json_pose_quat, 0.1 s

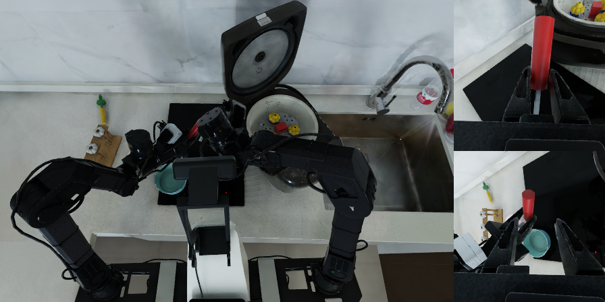R 344 -2 487, 64 33 -69, -17 -82 -55, 46. L 374 63 415, 65 -69 -31, -75 -66 -9, 21. Camera 20 -43 1116, 39 0 -92, -3 -100 -1
{"right": {"position": [0.344, -0.002, 0.487], "rotation": [0.244, -0.902, 0.180, -0.307], "gripper": 0.046}, "left": {"position": [0.374, 0.063, 0.415], "rotation": [0.205, 0.727, -0.359, 0.549], "gripper": 0.021}}

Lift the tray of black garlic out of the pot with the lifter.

{"right": {"gripper": 0.045}, "left": {"position": [0.368, 0.052, 0.418], "rotation": [0.211, 0.713, -0.368, 0.558], "gripper": 0.000}}
